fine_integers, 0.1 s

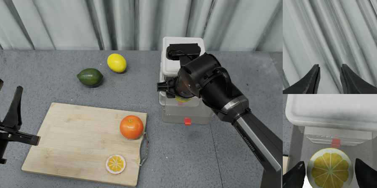R 422 -98 146, 50 -1 -86, 7 -100 5, 57. L 246 233 348, 90 -21 39, -5 -92 -38, 23. Camera 2 4 653, 62 2 -78, 3 -100 0
42170,-9823,14573,30046,1186,8107,5722,24650,23283,34759,-15622,5344,-24839,2267

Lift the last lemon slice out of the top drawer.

37777,-9838,19872,29024,1805,10141,5292,24656,23298,34745,-15606,5357,-24838,2416
